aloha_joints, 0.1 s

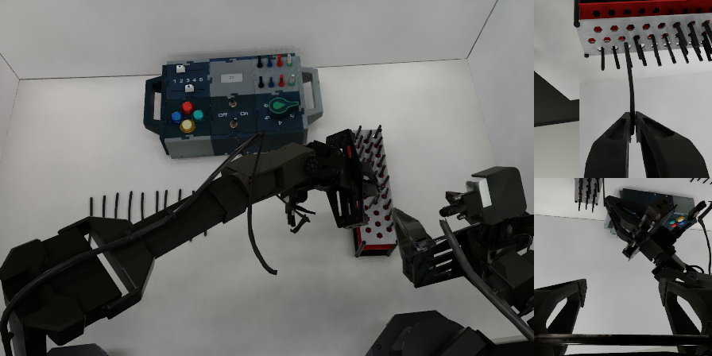R joints 31 -72 46 -17 63 21, 168 -247 385, 79 22 -57, -23 97 6, 71. L joints -56 26 -7 -30 37 -124, 272 -235 222, 7 -66 -75, 99 -4 12, 3. Camera -31 -39 931, 43 -2 -90, -9 -100 -2
[-0.972, 0.451, -0.116, -0.527, 0.644, -2.165, 0.04, 0.544, -1.263, 0.811, -0.291, 1.102, 0.358, 1.00]

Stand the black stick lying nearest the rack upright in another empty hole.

[-0.975, 0.481, -0.164, -0.543, 0.660, -2.195, 0.00, 0.544, -1.263, 0.811, -0.291, 1.102, 0.358, 1.00]
